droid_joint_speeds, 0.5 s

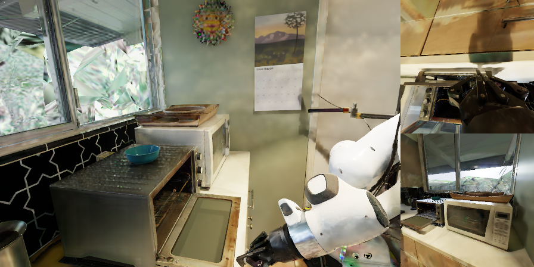R joints -12 -50 85 -169 -20 176 97, 297 299 36, 77 -4 -64, 3 100 -3, 0. Camera 220 762 499, 36 -91 -23, -93 -36 -4

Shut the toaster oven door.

[-0.12, -0.01, 0.03, 0.03, -0.02, 0.07, -0.03, 1.00]
